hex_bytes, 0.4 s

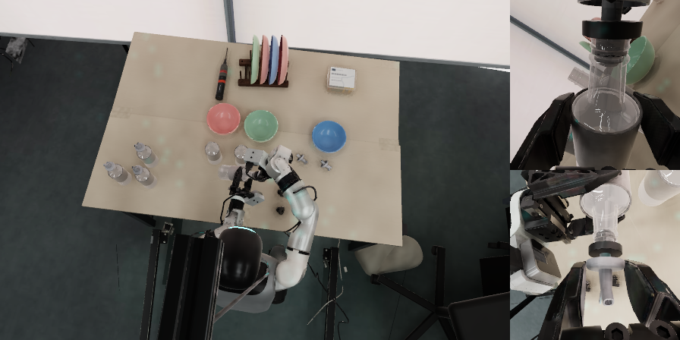R 23 1211 351, -34 94 -10, 34 22 91, 32. L -34 1252 374, 22 -4 97, 53 85 -8, 53. Camera 1367, 0 96 29, 100 0 0

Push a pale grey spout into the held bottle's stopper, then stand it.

84480784F800800800BEF8008008007FE7FF8027CE
